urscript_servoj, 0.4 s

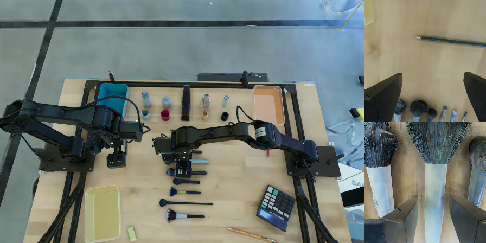R joints 2 142 120 -68 0 2, -6 20 25, 0 0 -100, 100 -2 0, 29. L joints -1 74 63 -78 0 169, -6 255 167, 0 0 -100, 99 17 0, 60. Camera -297 22 1046, 41 1 -91, 2 -100 0
servoj([0.0326, 2.4811, 2.1011, -1.1805, -0.0017, 0.0291]) # right
rq_move(161) # right
servoj([-0.0090, 1.2903, 1.0970, -1.3697, -0.0054, 2.9510]) # left
rq_move(63) # left

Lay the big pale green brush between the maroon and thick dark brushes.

servoj([0.0327, 2.4530, 2.1514, -1.2567, -0.0016, 0.0292]) # right
rq_move(64) # right
rq_move(64) # left
